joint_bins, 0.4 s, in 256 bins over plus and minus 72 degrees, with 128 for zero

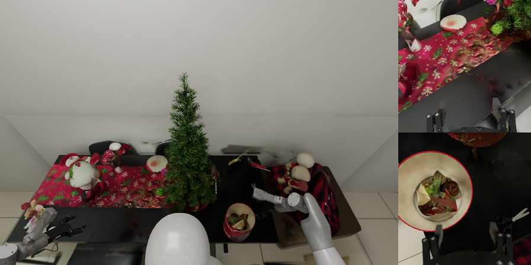R joints -36 77 40 -109 23 23 73, 362 -346 222, 28 45 -85, 94 -30 15, 71. L joints 81 51 -84 -97 -53 15 -69, 260 524 292, 70 -42 -57, -52 -85 -1, 71. Camera -73 -36 1238, 69 0 -72, 0 -100 0

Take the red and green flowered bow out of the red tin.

119 138 133 126 133 124 131 255 128 128 128 128 128 128 128 255
